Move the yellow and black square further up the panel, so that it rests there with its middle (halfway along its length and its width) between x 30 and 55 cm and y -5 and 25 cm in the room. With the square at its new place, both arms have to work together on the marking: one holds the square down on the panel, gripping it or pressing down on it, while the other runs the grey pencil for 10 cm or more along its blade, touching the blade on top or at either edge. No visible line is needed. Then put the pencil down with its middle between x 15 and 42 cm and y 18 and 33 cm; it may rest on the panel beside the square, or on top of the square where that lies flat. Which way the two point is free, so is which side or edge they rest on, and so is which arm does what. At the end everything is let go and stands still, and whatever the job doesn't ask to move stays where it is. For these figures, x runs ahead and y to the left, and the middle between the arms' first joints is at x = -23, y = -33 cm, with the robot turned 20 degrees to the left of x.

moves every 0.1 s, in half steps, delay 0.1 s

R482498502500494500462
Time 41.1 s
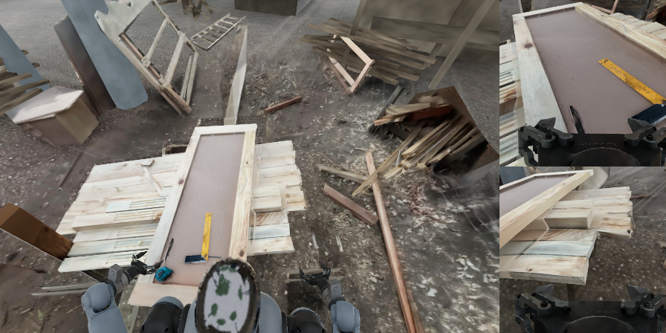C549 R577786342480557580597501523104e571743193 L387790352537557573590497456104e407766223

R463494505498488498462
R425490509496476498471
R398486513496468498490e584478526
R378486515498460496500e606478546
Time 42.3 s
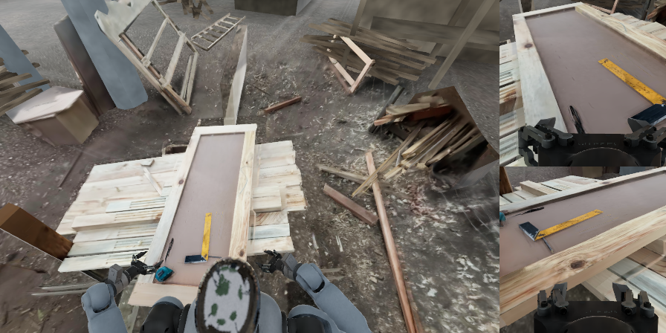C549 R513784349438565545560501580066e620740246 L387790352537557573590497456104e407766223

R375516523497456492500e509466738
R365522526497452492500e477464749
R355526527497450490500e447466752
R353532529497448488500e416474739
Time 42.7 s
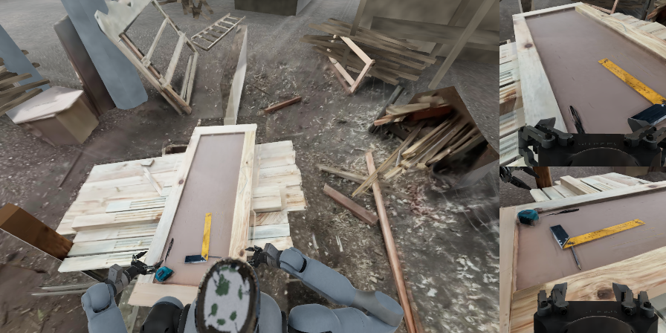C549 R490787350430567526537503593066e621737284 L387790352537557573590497456104e407766223

R359534527499448488500e393484705
R377534529499458492500
R387538524497462494500
R384544520496476496500
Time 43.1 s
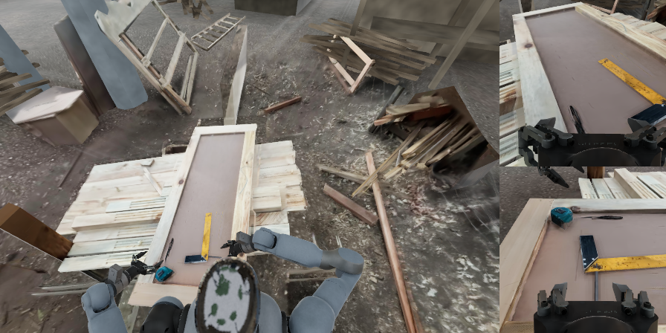C549 R461793352429571499503504600066e601735321 L387790352537557573590497456104e407766223

R386548522498492496500e387504576
R407548508e411502552
R427540507
R455530508
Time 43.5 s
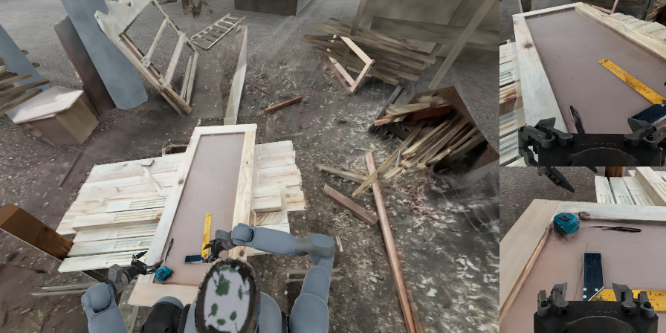C549 R440801354431572493495505600066e580736336 L387790352537557573590497456104e407766223

R470522501
R490514503e489480515
R496506500e497476514
R503500506
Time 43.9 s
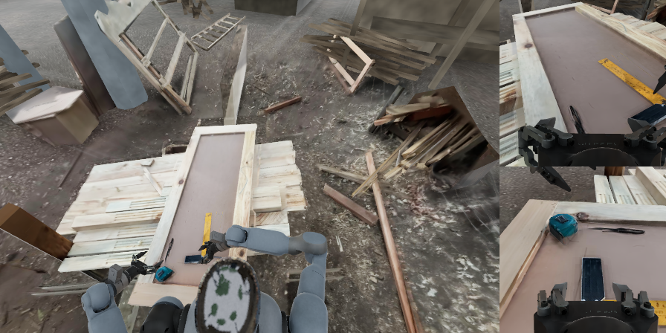C549 R435805354431572493496506600066e575737338 L387790352537557573590497456104e407766223

hold
hold
hold
hold
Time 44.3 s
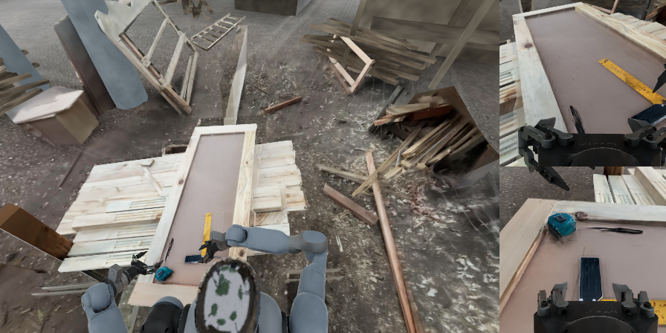C549 R435805355431572493496505600066e574735339 L387790352537557573590497456104e407766223

R494506499
R490512499
R482524498
R480536500e475488514
R486536499e478482516
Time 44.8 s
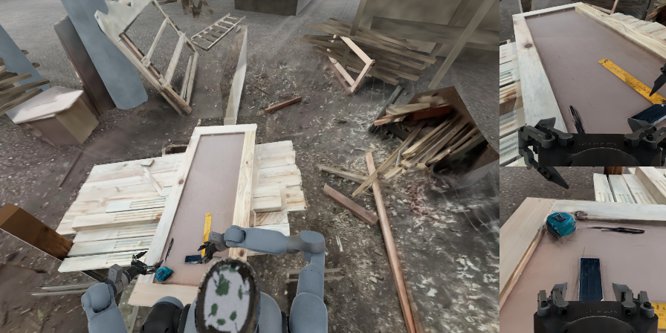C549 R432808354431572493496506600066e572736339 L387790352537557573590497456104e407766223

R495530506
R500520504502500500486
R500512500502500500486
R500508500500500500460e495484508
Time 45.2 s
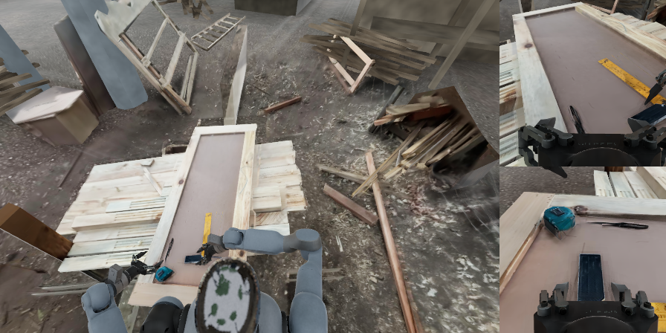C549 R431813354431572493495505600059e569734341 L387790352537557573590497456104e407766223

R500504500500500500460e495478512
R502500504502500500460
R500500502502500500463
R500500502500500500463
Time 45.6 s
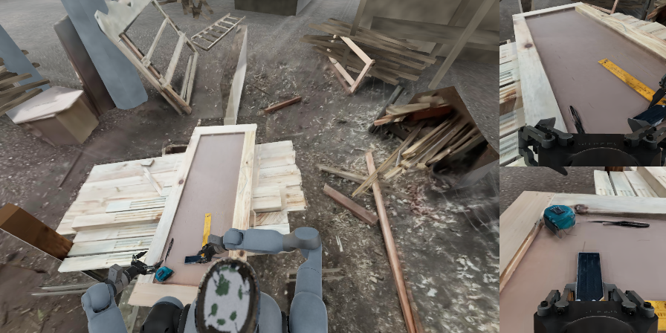C549 R431814354431572493495505600038e569732342 L387790352537557573590497456104e407766223

R502500502500500500463
R500486502 L518498502500508502460
R496472502 L534496503498516504460
R498466520 L568498506495534510460e430454496
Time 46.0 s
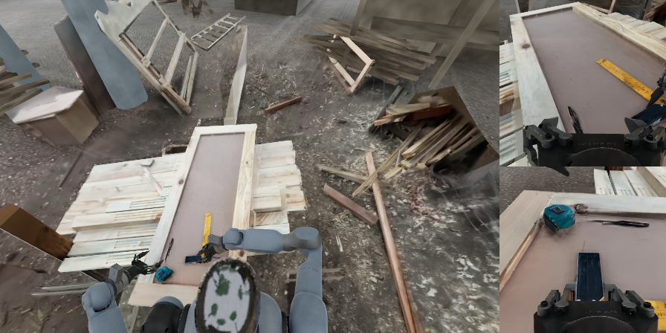C549 R431813354431572493495505600038e569732342 L389790352539558572588498453087e405765223

R501466538502504502490 L592502508493546511460e403438503
R515476584502508500490e501466512 L610510506491554513461
R524484615502510500490e495466514 L616514506493556513472
R530494639504512500490 L620518509493558515487e393440573
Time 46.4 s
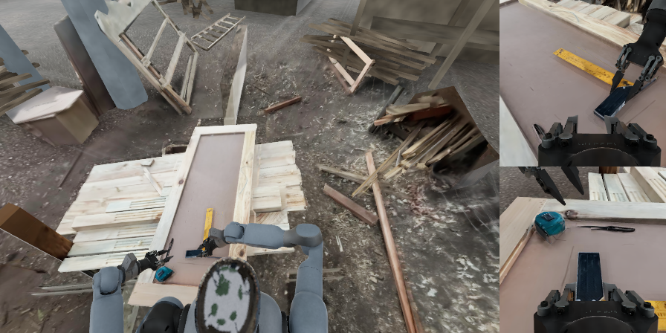C549 R433808364431572495498506600038e569728344 L407791353555564553569501427035e388755228

R528500633502512500490 L618520511493558515500e385426594
R526506631502512500490 L616526504491560515500
R528508633502512500490 L614530506491558513500
R526516615502510500490 L608534508493556513500
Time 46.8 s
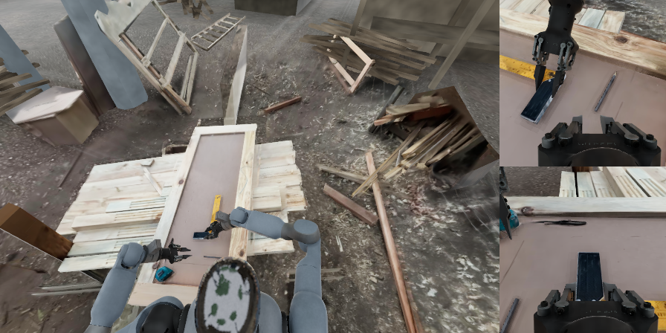C549 R439809389431572500505505600038e565725346 L432795355564573524532502405027e369744249

R525520599502508500490e468524499 L604536507493556515500e465462669
R517522560500506500490e478528496 L582534505495546514500e495496640
R507520533500506502490 L566530508497540512500e520524614
R499512510 L546520506497526506500
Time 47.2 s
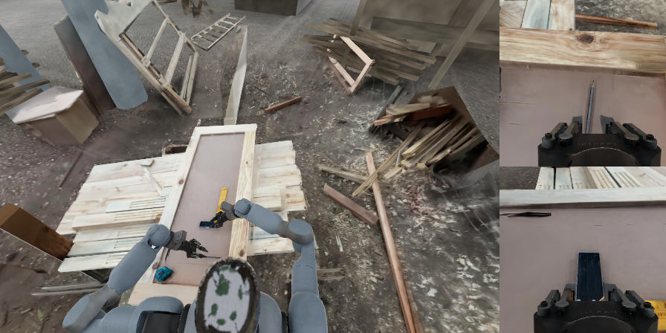C549 R444814406432573505510503599038e560727346 L450802355560580497497499400027e363739277

R496506502 L526514506498514502500
R498504498 L508508503
R498504498 L504504500e495488510
R498504498 Le491484505
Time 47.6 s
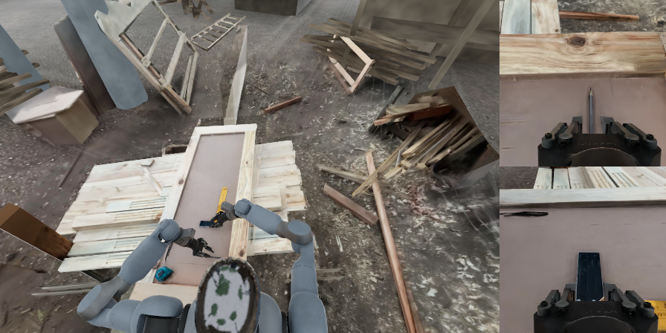C549 R443814407431572505510503599038e559728346 L456805356559580490487497401027e366743285

R498502498
hold
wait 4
L506504501
L510508499
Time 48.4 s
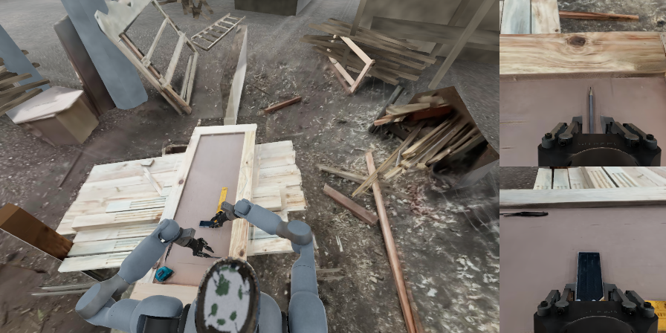C549 R443815407431572505510503599038e559728346 L455805356558581490487497401027e365742286

L520516496e499494508
L527524492e499496510
L519524492
L514520495
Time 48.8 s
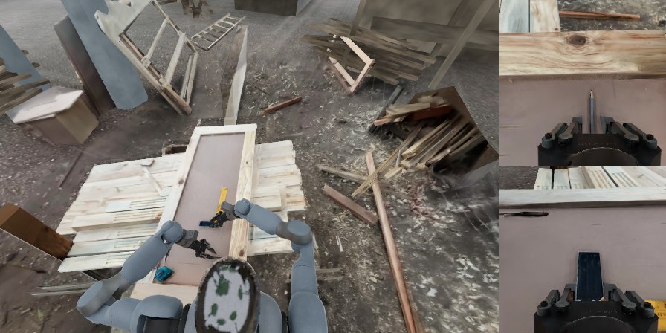C549 R443815406431572505510503599038e559728346 L459809355558581490487497401027e365742288

L510514499
L506510499
L504506498500500500493e493488505
L504504496500500500493e493484505
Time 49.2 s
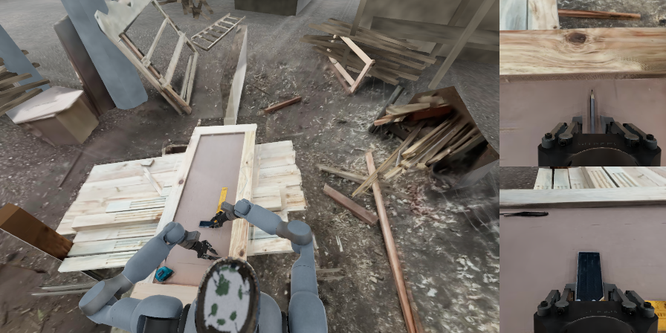C549 R443815406431572505510503599038e559729346 L461811355559580490487497401026e366743288

L498506496500500502475
L498506498500500502478
L498506498500500502487
L500504498500500500495
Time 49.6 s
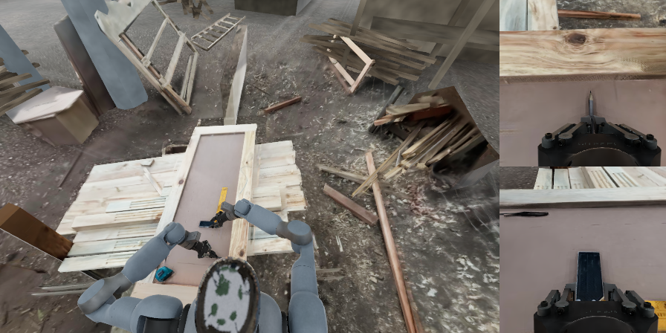C549 R443815406431572505510503599038e559729346 L461811355558581490487498401006e365741289

L500504498500500500495
L500504498500500500495
L498504498
L498504498
L500504498
L500504498
L498504498
L498504498
L500504498
L500504498
L498504498
L484492505
L467482511
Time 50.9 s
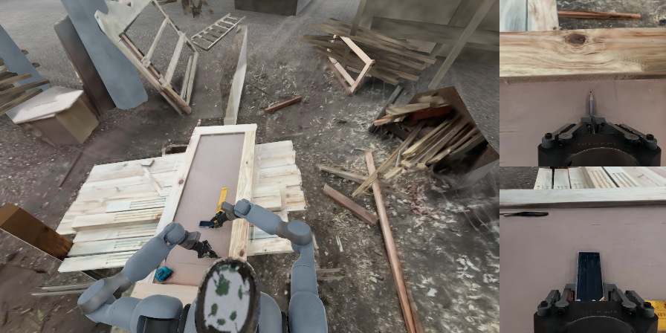C549 R443815406431572505510503599038e559729346 L460811355559581490487498401006e365740289

L434470542506498505495
L414464566511498507495
L403464594519500510495
L406470608523500512495
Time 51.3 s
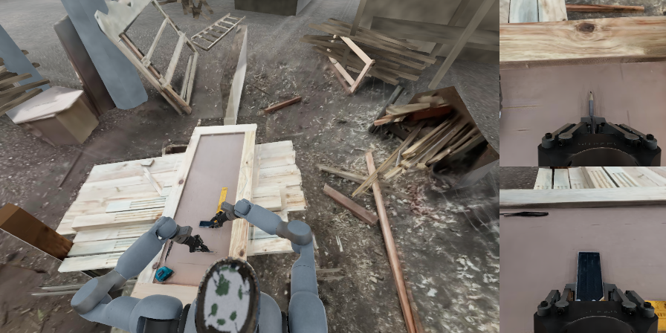C549 R443815406431572505510503599038e559729346 L447806364555583494487502401006e363736290

L420472625525500514495
L434474635527500514495e515498552
L463478639525500512495e526506567
L473484644525500512495
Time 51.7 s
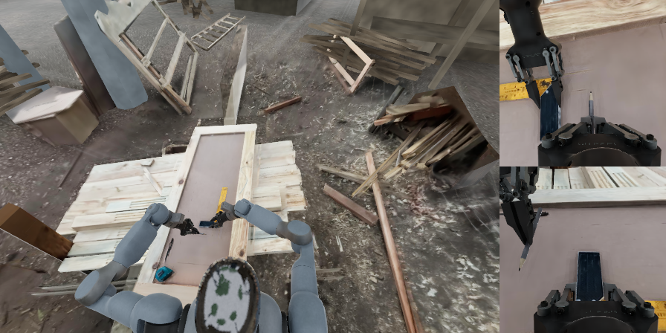C549 R443815406431572505510503599038e559729346 L431801389546588510485519403006e365735298

L503486645525502512495
L515490646525500512495
L537494642525502512495
L544500639525500512495
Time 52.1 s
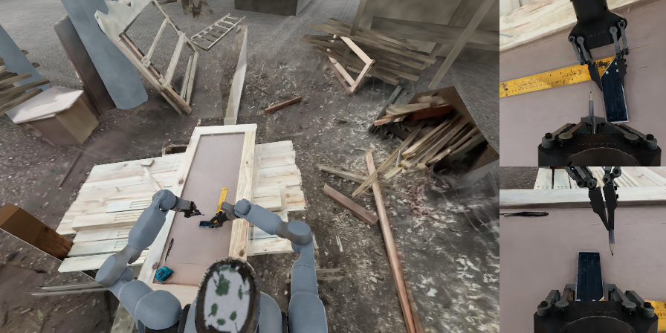C549 R443815406431572505510503599038e559729346 L432800418537589526481534408006e375739314

L556506636525500512495
L556512632525502512495
L559520628523502514495
L555526627523500514495
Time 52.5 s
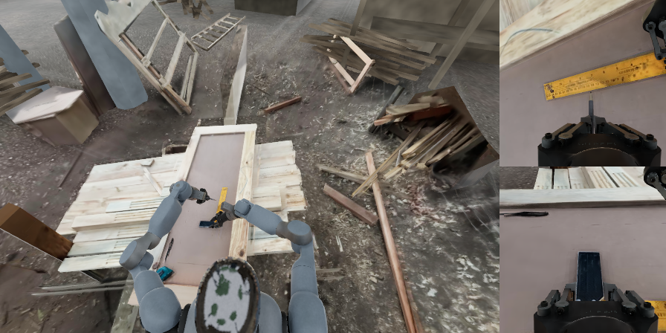C549 R443815406431572505510503599038e559729346 L442801446528586542475549417006e390741329

L542528608519500510495
L520532586513500509495
L499526556509498507495
L499518534506498503495
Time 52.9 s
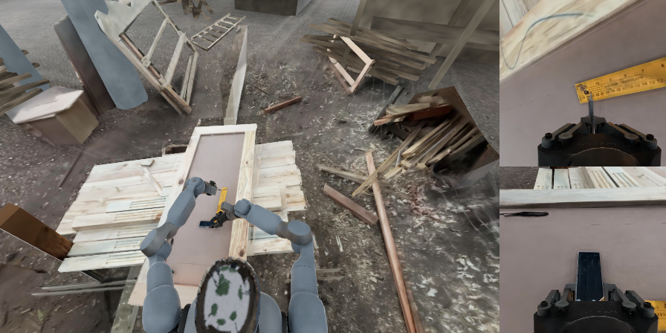C549 R443815406431572505510503599038e559729346 L450807467522582553470558424006e406741340

L497508516
L501500506
L506496503
L506498501
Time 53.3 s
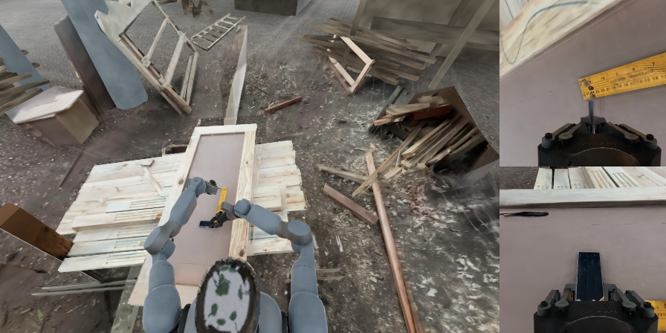C549 R443815406431572505510503599038e559729346 L449808470521581555470559425006e409740342

L506498501
L504498500
L504498500
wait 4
L502506498
L504512498
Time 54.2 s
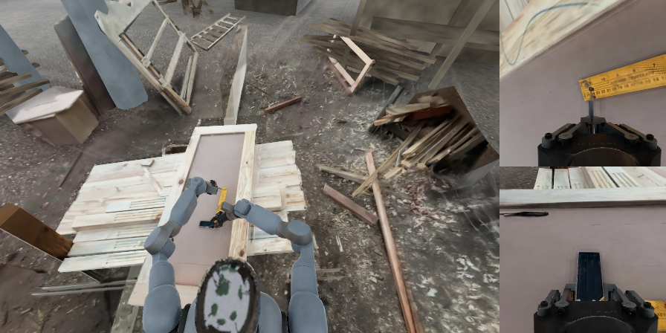C549 R443815406431572505510503599038e559729346 L450808470521581555470559425006e409740342

L504520496
L500524496
L497524494
L495520489498500502495
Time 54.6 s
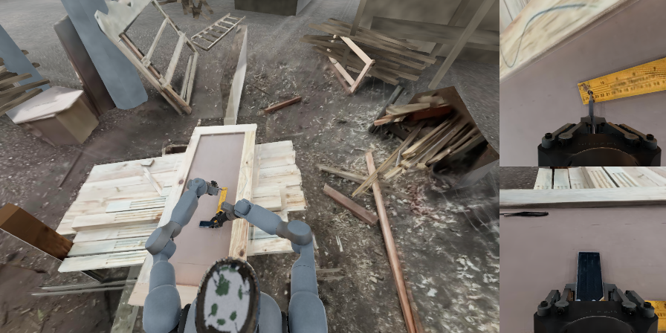C549 R443815406431572505510503599038e559729346 L451811470522580555470559425006e409741342

L496514480494502501495
L494508473492502501495
L489504463490502503494
L490504453488502503495
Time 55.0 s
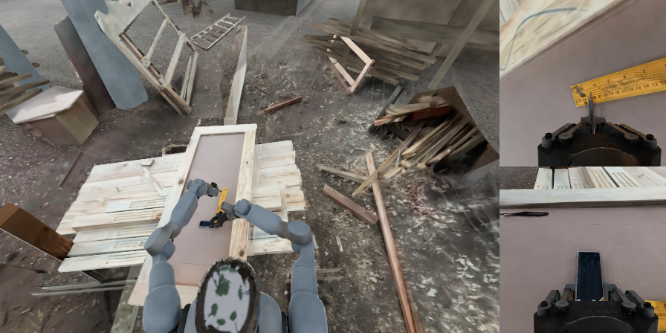C549 R443815406431572505510503599038e559729346 L451812466522583552469556423006e408741341

L493504449488502503495
L493506447488502503495
L495506447488504503495
L493506447486504503494
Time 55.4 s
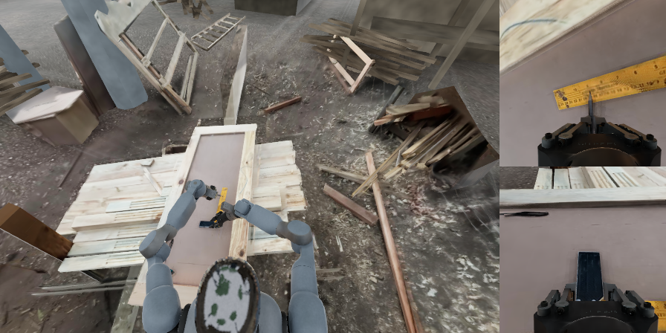C549 R443815406431572505510503599038e559729346 L450812457521587545467549420006e403742338

L493506445486502503494
L491506445488502503494
L493506445488504501494
L493506445486504501494
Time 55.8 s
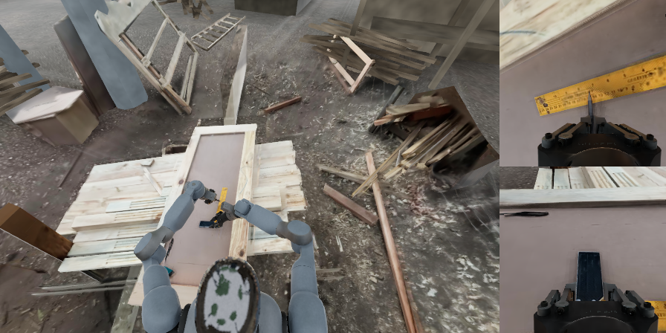C549 R443815406431572505510503599038e559729346 L449812447521591537464542416007e399742336

L491506447486502503494
L490504451488502503494
L494504457490502503494
L493506465492502501494
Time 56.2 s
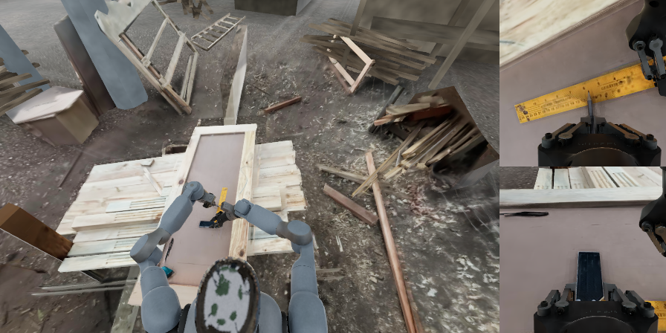C549 R443815406431572505510503599038e559729346 L448812437520594528462534414007e396741334

L494498475494502501494
L489492485
L493484493
L494478499
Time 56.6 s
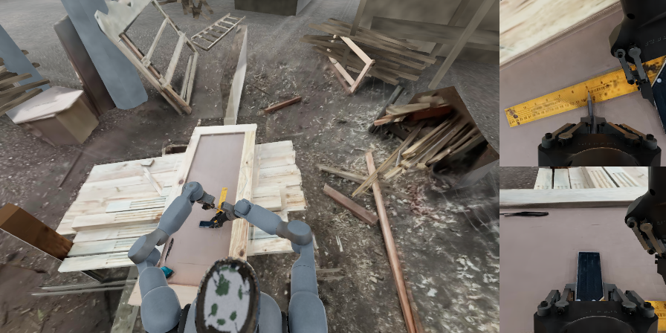C549 R443815406431572505510503599038e559729346 L448811433520595524461531413007e394741333

L494484501e489480505
L494494501e490482503
L490500499
L494502497
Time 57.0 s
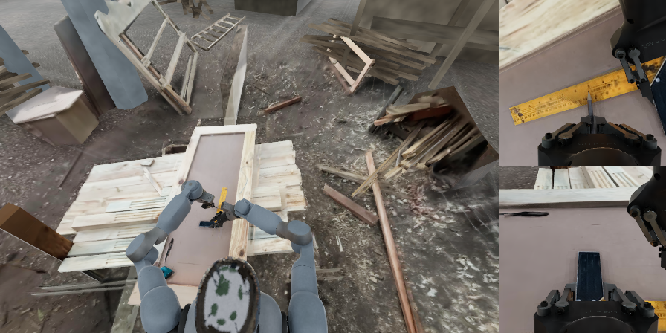C549 R443815406431572505510503599038e559729346 L448808433520595525461531413007e393738334

L496500500
L494502499
L496502500
hold
hold
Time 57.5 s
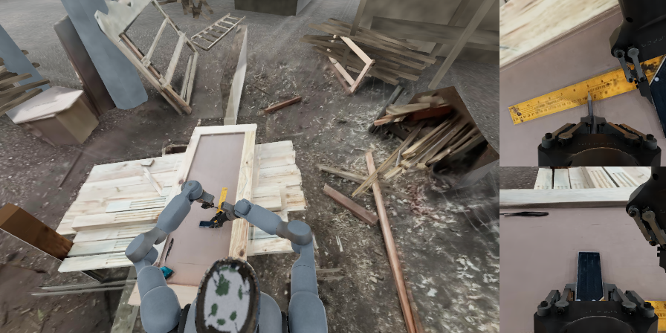C549 R443815406431572505510503599038e559729346 L447808433520595525461531413007e393738333

hold
L488498499496492496494
L476494496491484493494
L448494493485470489494
L434494492482458482494
L419502491476450480494e473484488
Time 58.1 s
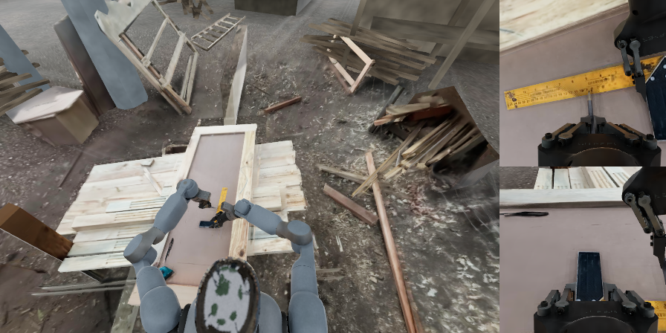C549 R443815406431572505510503599038e559729346 L441807431523595520477526406007e391738333

L415510488474448480494e477482490
L411516490474448480494
L415522488474446478494
L427530487476452480494
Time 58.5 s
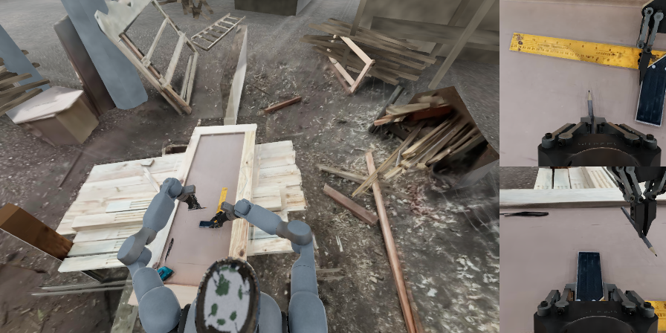C549 R443815406431572505510503599038e559729346 L426809429532594513516508402007e387736331

L439534486479458484494
L459536490487472489494e496498498
L473538491491482491494e498496502
L480532494494492497494
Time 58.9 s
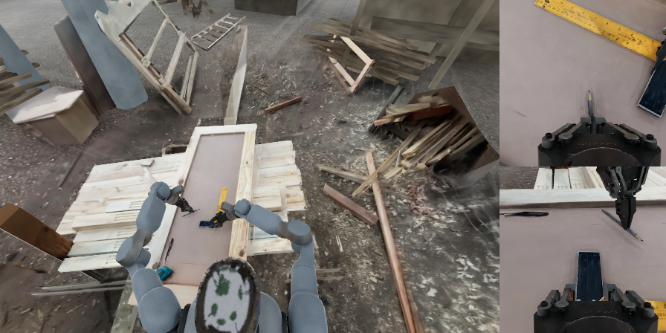C549 R443815406431572505510503599038e559729346 L415815427539591510540493409007e386736329

L492522499
L506510503
L506504501
hold
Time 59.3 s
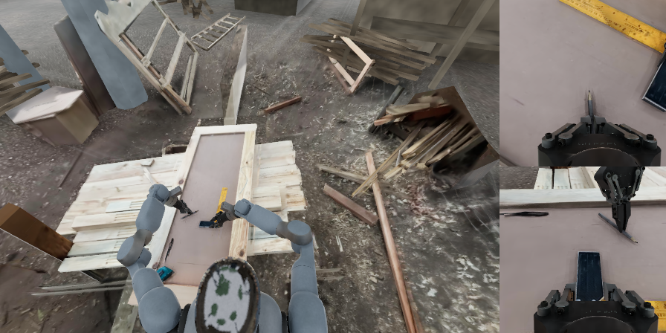C549 R443815406431572505510503599038e559729346 L413819426540591510542491410007e387736330

hold
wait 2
R500498500500500500528 L502500500500500500514
R500498500500500500528 L502498500500500500507
R500488500500500500526 L500488500500500500522
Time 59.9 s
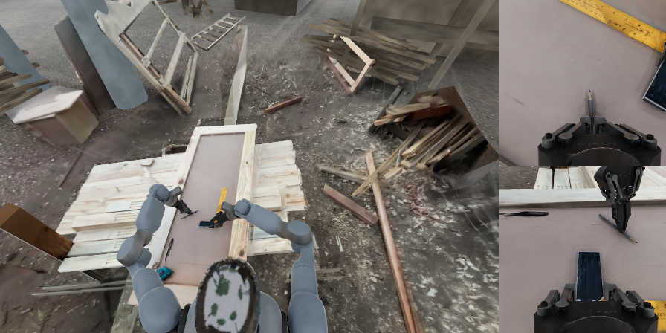C549 R443815406431572505510503599048e559728346 L413819426540591510542491410011e387736330

R500478502500500500509 L498480500500500500516
R504456504 L494460495502500500513
R507440507 L493446491e467470485
R520426504 L498434478e452464472
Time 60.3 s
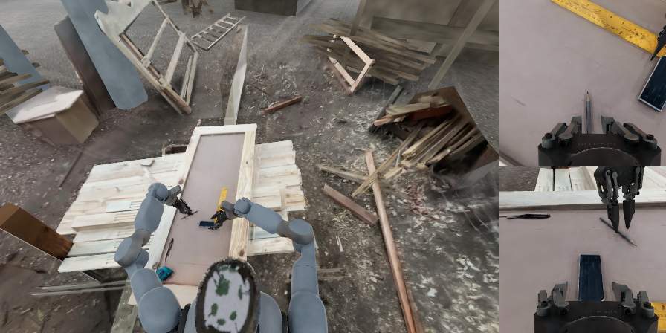C549 R444810406432573505510503599065e561726346 L413814425540591510543491410029e384735328

R532420499e551472497 L499430464
R530438501e543480494 L505446466
R518460500 L508468475
R507482495 L507488487
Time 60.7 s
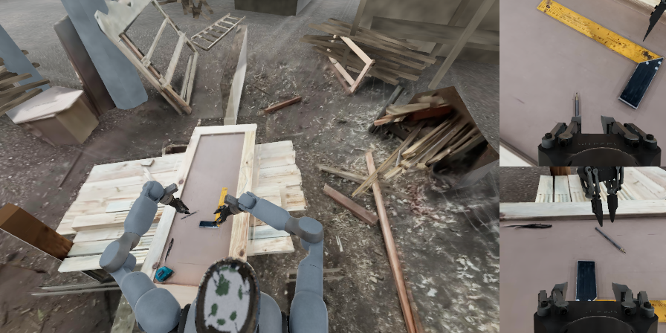C549 R449798407432573505511503599065e569721346 L413803420539591511543492410029e376729322

R504490500 L501494494e494486499
R500492502 L500496500e496488502
R498492502 L496496500
R498494502 L498496502
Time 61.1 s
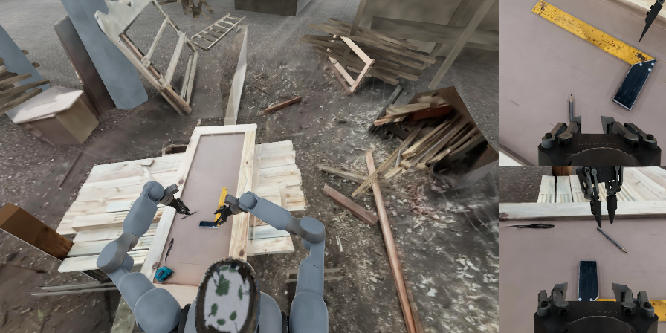C549 R450798406432573505510503599065e570721346 L414802418540591510542492410029e375728321

R500494502 L496498500
R500494502
hold
hold
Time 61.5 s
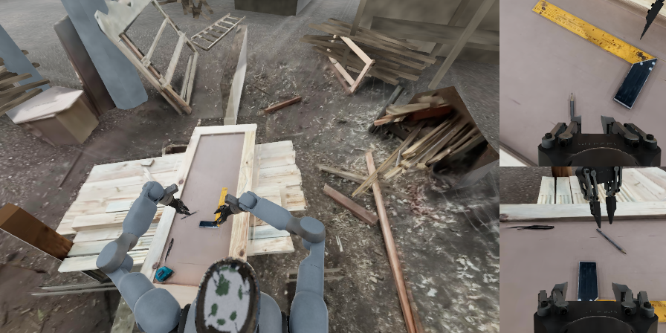C549 R450797406431573505510503599065e570720346 L413802418539591510542492410029e374728321

hold
hold
hold
hold
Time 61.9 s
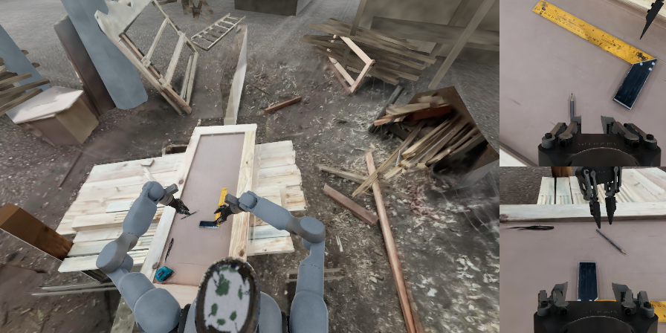C549 R450797406431573505510503599065e570720346 L413802418540591511542492410029e374728321

hold
hold
hold
hold
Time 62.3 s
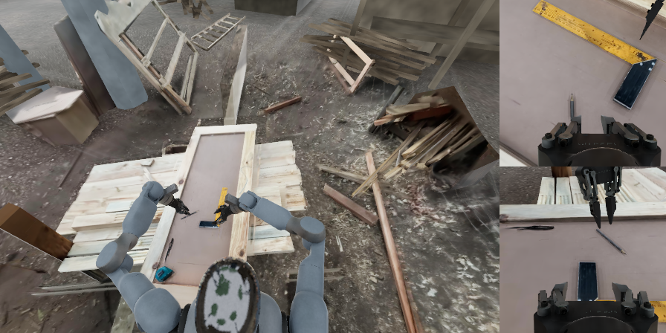C549 R450797406431573505510503599065e570720346 L413802418540591511542492410029e374728321

hold
hold
hold
hold
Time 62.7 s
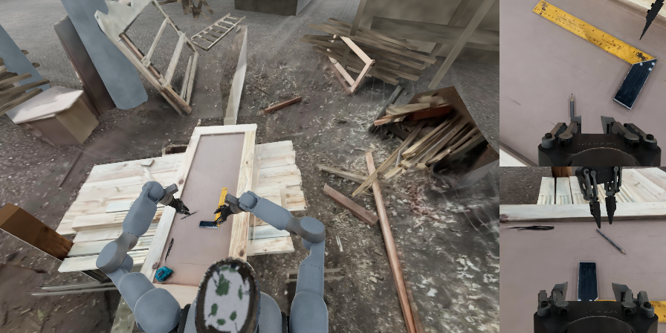C549 R450797406431573505510503599065e570720346 L413802418540591511542492410029e374728321

done
